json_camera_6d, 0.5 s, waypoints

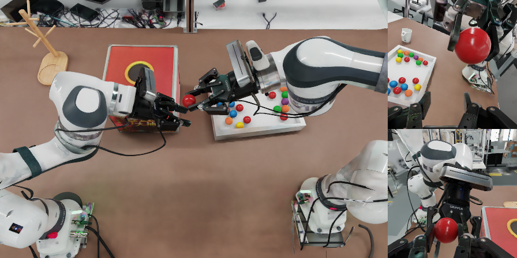R -6 -76 623, -91 30 28, -17 -89 42, 36. L -25 -36 704, 88 18 44, 19 72 -67, 52. Camera 1027, 2 -38 -92
{"right": {"position": [-0.006, -0.076, 0.623], "rotation": [-0.373, -0.335, -0.865, -0.168, -0.893, 0.418], "gripper": 0.036}, "left": {"position": [-0.025, -0.036, 0.704], "rotation": [0.438, -0.672, -0.598, 0.193, 0.719, -0.667], "gripper": 0.052}}

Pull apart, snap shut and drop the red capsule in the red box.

{"right": {"position": [-0.007, -0.077, 0.633], "rotation": [0.130, -0.442, -0.888, -0.377, -0.850, 0.368], "gripper": 0.000}, "left": {"position": [-0.072, -0.056, 0.630], "rotation": [-0.005, -0.990, 0.138, 0.116, -0.137, -0.984], "gripper": 0.052}}
